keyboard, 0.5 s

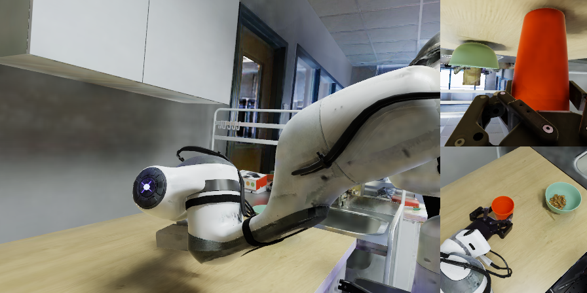R -14 210 787, 27 33 91, -96 6 26, 77. Camera 307, 0 4 100, 100 -8 0

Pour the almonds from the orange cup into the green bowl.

> w1 x40
